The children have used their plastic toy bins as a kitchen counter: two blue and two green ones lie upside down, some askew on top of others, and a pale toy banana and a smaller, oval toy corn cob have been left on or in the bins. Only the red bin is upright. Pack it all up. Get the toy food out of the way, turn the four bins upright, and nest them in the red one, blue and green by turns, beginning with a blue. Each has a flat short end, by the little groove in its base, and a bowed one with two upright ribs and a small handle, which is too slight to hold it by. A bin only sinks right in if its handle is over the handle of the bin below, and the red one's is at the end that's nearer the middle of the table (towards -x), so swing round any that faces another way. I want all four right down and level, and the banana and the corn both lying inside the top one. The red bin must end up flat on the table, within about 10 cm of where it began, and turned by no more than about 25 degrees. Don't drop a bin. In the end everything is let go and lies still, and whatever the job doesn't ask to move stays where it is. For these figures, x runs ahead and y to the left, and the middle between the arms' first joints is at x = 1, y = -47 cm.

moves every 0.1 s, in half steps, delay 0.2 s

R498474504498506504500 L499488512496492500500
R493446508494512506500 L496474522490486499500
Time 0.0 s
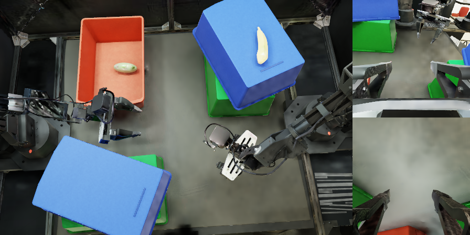C572 R539747299469593522447502415064 L475721321595532496501509600065

R495420516491518507500 L494458530486480497500
R493406517489520511500 L495450536486478495500
R492404523489522511500 L497444540486478493500
R496406526489522509495 L497446542486476493500
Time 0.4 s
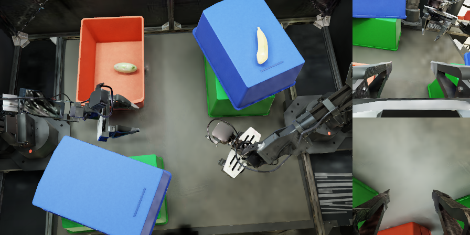C572 R540740301470593522442500419064 L473719323594534502492516598065

R502404528489522507495 L495448544484474495500
R504404530489522507500 L493452544482474497500
R500428520491516507500 L495460534488482495500
R496430520493516508500 L495464534490482495500
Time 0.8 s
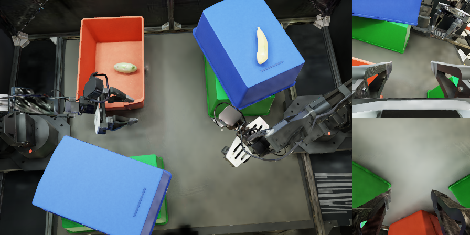C572 R541726305470593521433495426060 L471713329593534511479527594065

R495420520493516510500 L491466535488480497500
R494404524491520511500 L489466539484476499500
R493426517491516509500 L494472532490482497500
R491426519491514511495 L494474532488482497500
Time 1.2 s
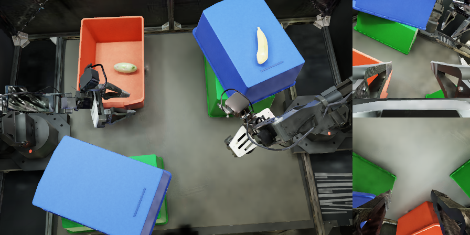C572 R542715308470593520427491432060 L469711333591536518469535588065

R490420521491514513495 L491478533486478499500
R492406525491516515500 L487478537484474501500
R492428521493514512500 L492480529490480499500
R496432528493514512500 L494482530492482499495
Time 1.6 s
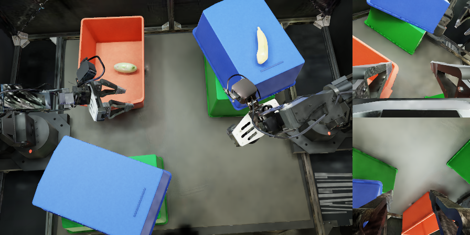C572 R542703311467593519423485439056 L466710337588540524459543580065

R499422534493516514500 L492484531490480501495
R503412542493520514500 L489484535488476501500
R502434532495514512500 L492484527494482502500
R511444541497516508500 L492486529496482502500
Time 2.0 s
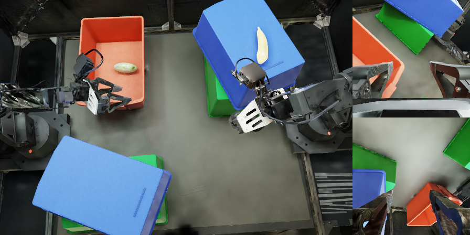C572 R543691316464591519418478447056 L463711341584546530447551568061

R520444552498520506500 L492490529492482503500
R527438566498524504500 L490490531488478503500
R516452549498518506500 L494488526492484501500
R526466550500518500500 L492492527492482501500
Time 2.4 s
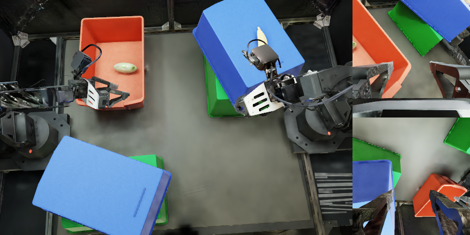C572 R546683324464591521414477455056 L460712344578551535439554558061

R538474557502522496500 L488494531490478501500
R547472568503528492500 L485498533488476503500
R530476550502520496500 L492494527492482503500
R534480549502522494500 L492494527490480503500
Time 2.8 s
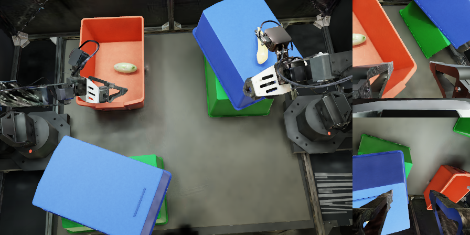C572 R551680331469592525409480463056 L458713346574555539432557547061

R544480553505526492500 L488496531488476503500
R548482558505528490500 L485496533488474503500
R554478556505532490500 L483498535486470503500
R558476557505536488500 L481498533484468505500
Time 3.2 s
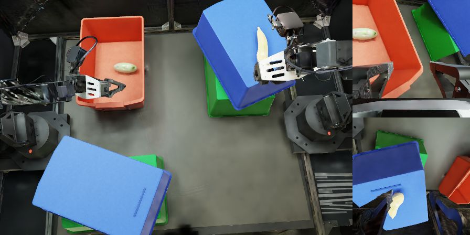C572 R560678341480593531403487477056 L455716350565562543425558531061

R549476548505530492500 L486496529488474503500
R545474542504530494500 L484496531488472503495
R545474538504530494500 L481496533484466503495
R532478528502524496500 L488494529490474503500
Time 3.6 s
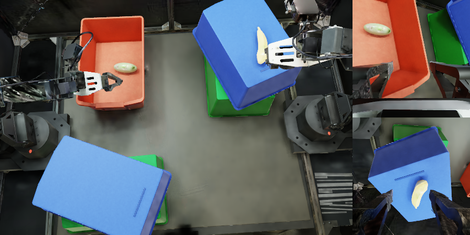C572 R569676348492593536400495493056 L451718353556569546419558512059

R515484517502514500500 L488494527488472503500
R503488510502508502500 L484496531484466503500
R499490508502506504500 L479500535482458505500
R499490508502506504500 L481500535484460505500
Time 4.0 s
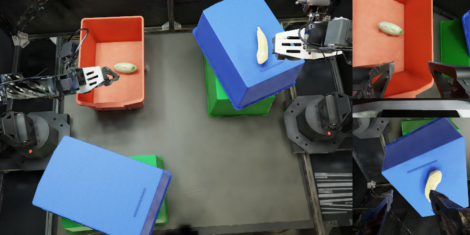C572 R573674351498593537400498501056 L448720356545576547417555491056

R498492506502506502500 L490496527490472503500
R497492508502506502500 L492494523492476503500
R498494506 L494494524492478501500
R498496504 L492494523492478501500
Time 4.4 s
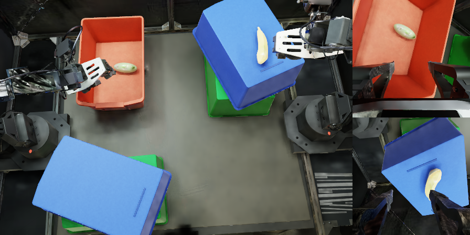C572 R573674352498593537400496503056 L445722358533582547419550469056

L494492522494480502500
L496492522494480502500
L496494522494482502500
L494494522494482502500
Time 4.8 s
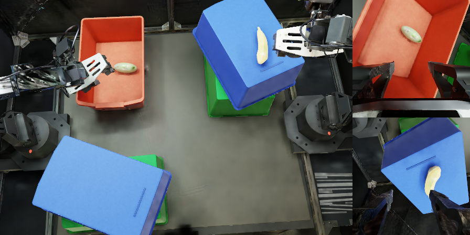C572 R573673352498593538400496504056 L443723360526585545422546457056

L496492520498486500500
L499490516500492500500
L501486514
L501484514
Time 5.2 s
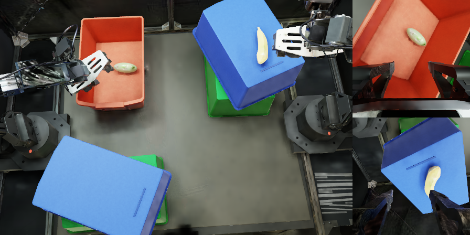C572 R573673352498593538400496504056 L442724361521588543425543450056

L501486514
L503486514
L501490510
L502494506
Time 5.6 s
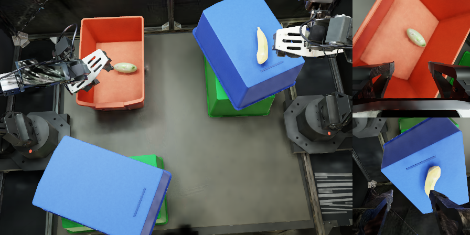C572 R573673352498593538400496504056 L442724361521588544426543449056

L500496504
hold
hold
hold
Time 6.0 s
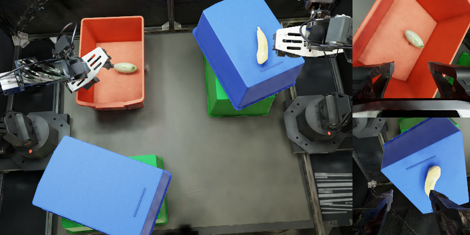C572 R573673352498593538400496504056 L442723362521587545426544449056

L495504508496490502500
L493510514492480505500
L488518521485468507500
L486524521481462509500
R477504518500498502500 L486522523481460509500
R453506537502498504500 L484524523479458508500
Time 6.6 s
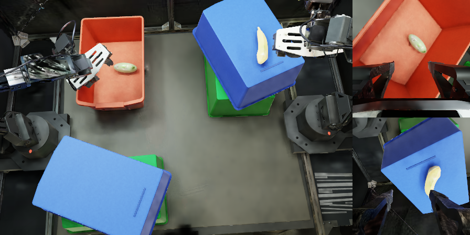C572 R573673352498593538400496504056 L441725365512590542431538438056

R459506533 L491516513486472505500
R459510537 L493514512488474505500
R453512545 L493514512488472505500
R456512545498502500500 L491514511488474505500
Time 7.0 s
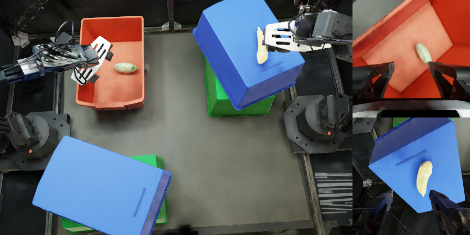C572 R567674357497592538400495503056 L439728369499594534444528422056

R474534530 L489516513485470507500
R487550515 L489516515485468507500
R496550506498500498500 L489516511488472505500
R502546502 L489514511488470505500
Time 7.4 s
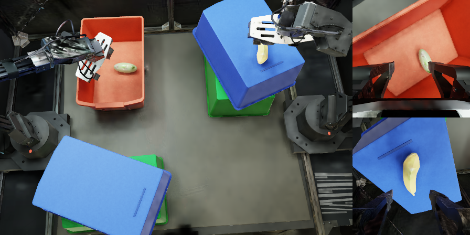C572 R560680363497593538400495504056 L437731372489596525459518411056

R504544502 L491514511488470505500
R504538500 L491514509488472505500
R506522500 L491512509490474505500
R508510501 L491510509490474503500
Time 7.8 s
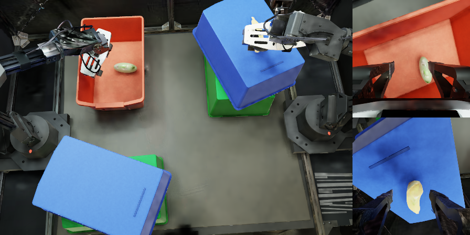C572 R559687364498593537400497503056 L436734374482597516473510404056

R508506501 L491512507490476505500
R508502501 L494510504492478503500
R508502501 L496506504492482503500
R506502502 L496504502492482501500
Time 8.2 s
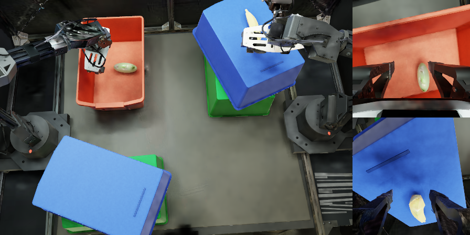C572 R559688363498593537400497503056 L435736376477597507486504401056

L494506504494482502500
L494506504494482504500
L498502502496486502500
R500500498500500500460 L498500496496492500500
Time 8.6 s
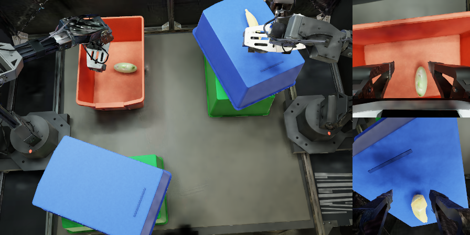C572 R560688364498593537400496504056 L434738377475597502494500400056

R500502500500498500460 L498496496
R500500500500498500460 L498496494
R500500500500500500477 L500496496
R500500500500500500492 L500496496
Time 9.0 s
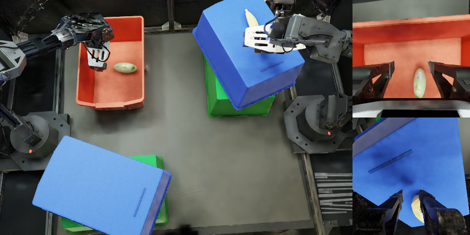C572 R560688364498593537400496504008 L434738378474597499497499400056

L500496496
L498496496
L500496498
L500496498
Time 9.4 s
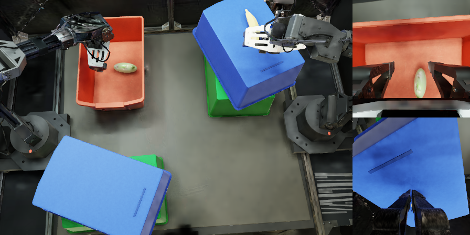C572 R560688364498593537400496504000 L434738377474597499498498400056

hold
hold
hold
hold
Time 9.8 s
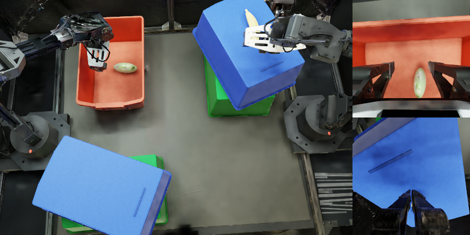C572 R560688364498593537400496504000 L434738377474597499499499400056

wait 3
R500492498500498500526
R500484498500500500526
R498476502500500500528
R494470504502500502513
R489474513502494502513
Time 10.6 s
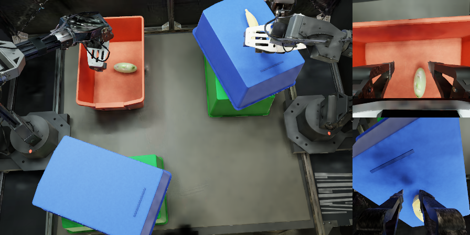C572 R560687364499593537400497504029 L434737377474597499499498400056

R486478525502488502508
R483482539500484502513
R480484547500484502509
R480488547500482502508
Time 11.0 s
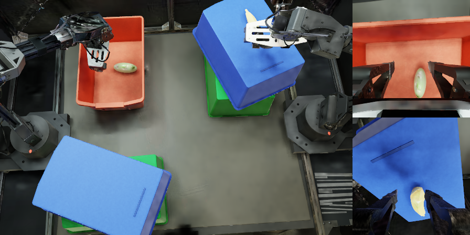C572 R559685366497593537400497498043 L434738377474597499499498400056

R479490545500482502500
R481496541500486504500
R483498535502490506500
R486500527502494504500
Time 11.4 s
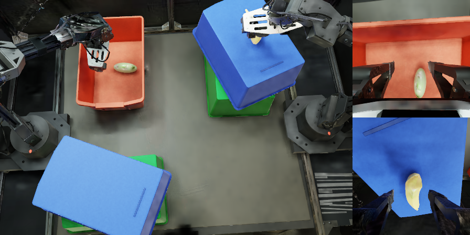C572 R557684374494593536401498487053 L434738377474597499499498400056

R487506517
R489510509
R494512506
R498516506
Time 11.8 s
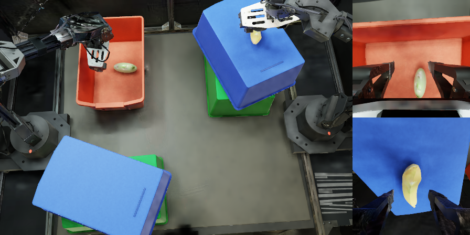C572 R555685378491593536401496484053 L434738377474597499499498400056

R496514504
R498514504
R496514502
R498510502
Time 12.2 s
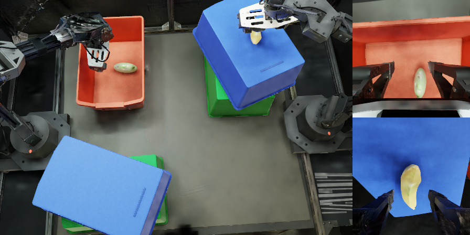C572 R555687379491593536401496484053 L434738377474597499499498400056

R498504502
R496504500
hold
R496502500500498500460
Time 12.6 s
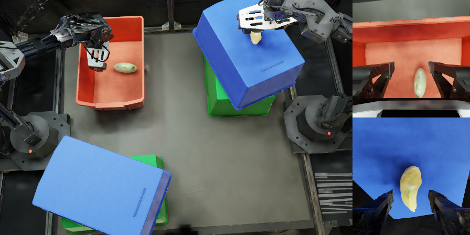C572 R555688379491593536401496484053 L434738377474597499499498400056

R498502500500498500460
R498502500500500500460
R498500500500500500475
R498502500498500500477
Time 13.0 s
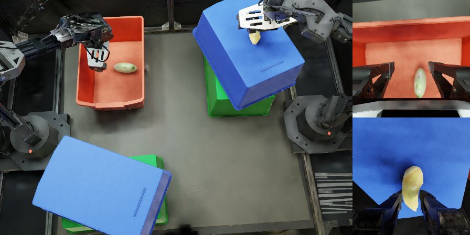C572 R555688379490593536401496483024 L434738377474597499499498400056

R498502498500500500478
R498502498498500500478
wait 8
R496474498 L525516510
R494450494 L549530520
R492442493 L552530522502500502500
R472454476500496506490 L558528522
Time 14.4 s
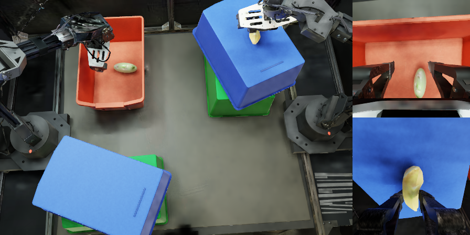C572 R555686379492593535401497484022 L436740378474596498499498400056

R451466454497494510490 L564528523
R437468437495494512490 L570530525
R453474452495496510490 L553522518502502496500
R458478451495494508490 L531530512
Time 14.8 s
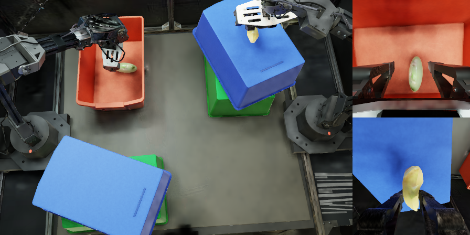C572 R549680373488594533402494483022 L446745381473596499499498400056

R454478444495494510490 L519542507
R445478430493492510490 L518554505
R460482447495492508490 L510540503
R462492445496490506490 L504536500
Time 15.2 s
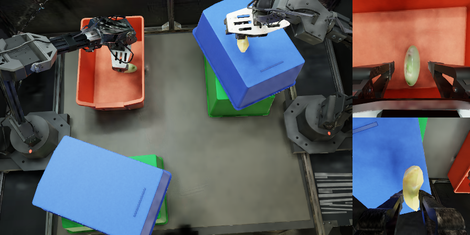C572 R542679364484594529402490481022 L450752383475597500499500400056

R460502441496488506490 L502534498
R451508426494484506490 L500536498
R464502447496488506490 L500526498
R466522469498486502490 L500512498
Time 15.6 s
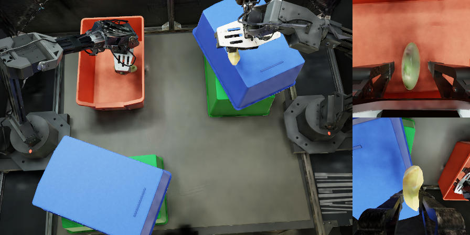C572 R536680355481595525404488475022 L450757383475597500499500400056

R465542479500482500490 L500506498
R459562479502478496490 L498506498
R473544480500484496490 L500506498
R469544486502486496490 L500506498
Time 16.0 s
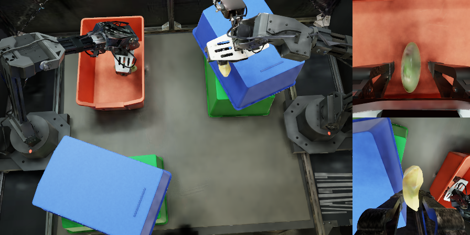C572 R530687351480595522406488467021 L450758383475597500499500400056

R462550493502486494490 L500504498
R454564493505482492490
R467542491502486496490
R463538491504490498490 L500500498498500502460
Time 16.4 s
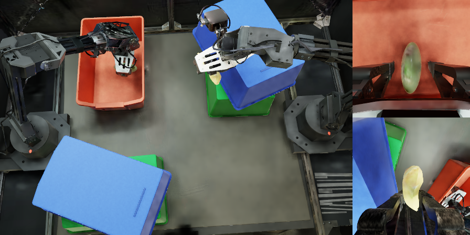C572 R524697350482596522409492459021 L450759383475597500499499400056

R455544491504488496490 L500500498498500502460
R445552488504486496490 L500500500500500500460
R459530489504490500490 L502498502500500498470
R455526489504490504490 L502498502500500500471
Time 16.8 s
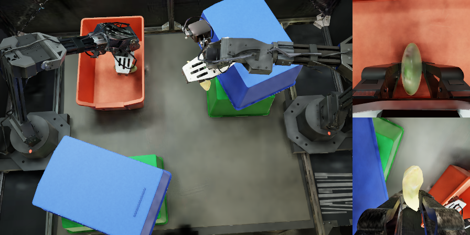C572 R518706350485596522411496455021 L450759383474596499499499400030

R447532490506488506490 L502496502500500498471
R439544489506484504490 L502498502
R455522491504488506490
R460526495504488506490
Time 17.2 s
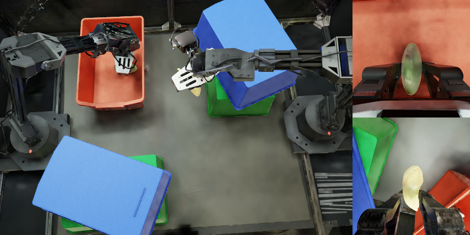C572 R511716349485596523413499450021 L450759383474596499499499400029

R456534499505484508490
R450550500507482511490 L502498502
R466534497505486508490
R472540500504486506490
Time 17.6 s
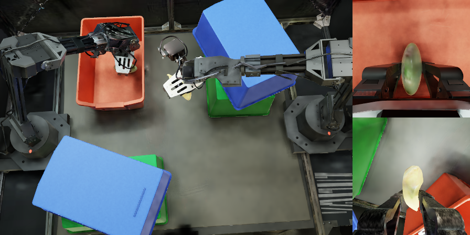C572 R504724349482595524418498443021 L450759383474596499499499400029

R468548498504484506490
R464560499504482506490
R474540500504488506490
R474540500504490506490
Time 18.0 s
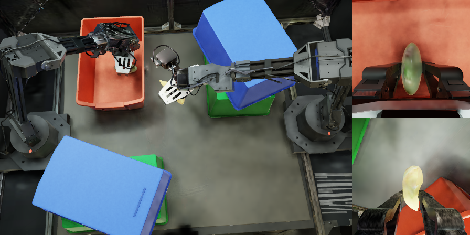C572 R498736349476594523424497435021 L450759383474597499498499400029

R472548496504488504490
R468560494504486504490
R478562494502492504490
R488562495502496504490
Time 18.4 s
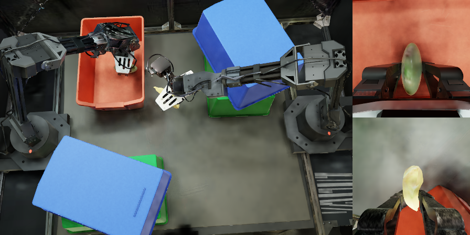C572 R493747349474594523429497430021 L450759383474597499498499400029

R494546498
R494530498
R496512496500498504514
R494504496500498504509
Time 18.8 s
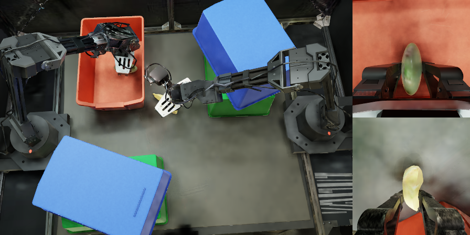C572 R493757348473593523430497429021 L450759383474597499498498400029

R496504498500500504526
R496492500500500502518
R496486500500500504511
R496486500
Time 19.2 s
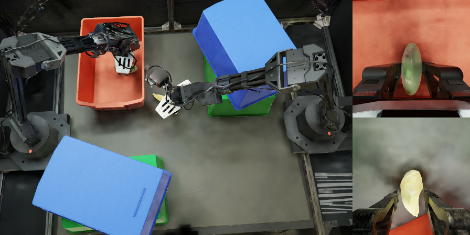C572 R493760348472593523430497428047 L450759382474597499498498400029

R494484500
R496484500
R496484500
R496470500
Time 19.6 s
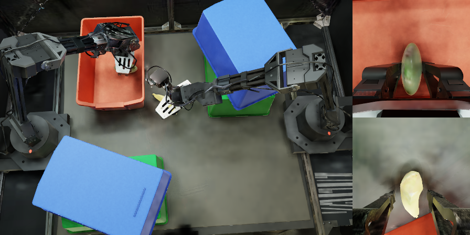C572 R492760348472593523430497428048 L450759382474597499498498400029

R496458500
R498452502
R494452500
R492454499
R490458499
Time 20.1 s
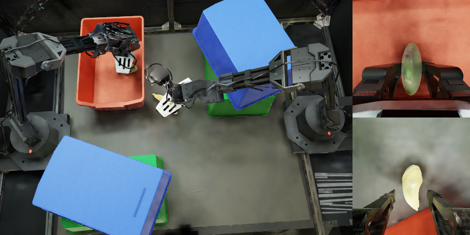C572 R494755348473594522430497428048 L450759383474597499498499400029

R488464501
R488468499
R488470501
R488470499
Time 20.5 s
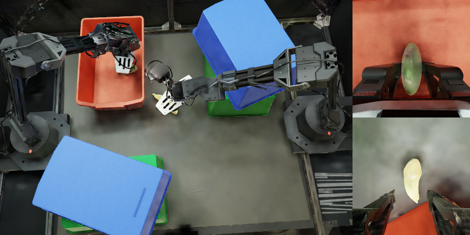C572 R494751348473594523430497429048 L450759383474597499498499400029

R488470499
R490470499
R488474499
R488480499
